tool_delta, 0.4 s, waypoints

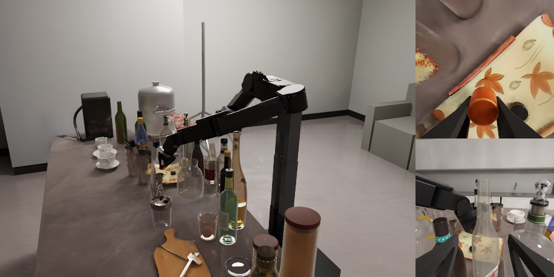R -23 656 1970, -88 -12 -47, -47 1 88, 62. L -241 817 1797, -38 92 5, 50 16 85, 29. Camera 887, 0 34 94, 100 0 0

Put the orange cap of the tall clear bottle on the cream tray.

R500500499500499499501 L496505507499499502484
